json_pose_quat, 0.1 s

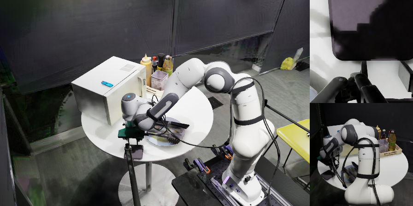R 461 392 12, 1 0 -100, 54 84 0, 46. Camera -372 732 1031, 67 -39 -63, -50 -86 0
{"arm": {"position": [0.461, 0.392, 0.012], "rotation": [0.003, 0.281, 0.960, 0.001], "gripper": 0.046}}

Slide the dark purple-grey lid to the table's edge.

{"arm": {"position": [0.449, 0.402, 0.012], "rotation": [-0.001, 0.231, 0.973, 0.003]}}
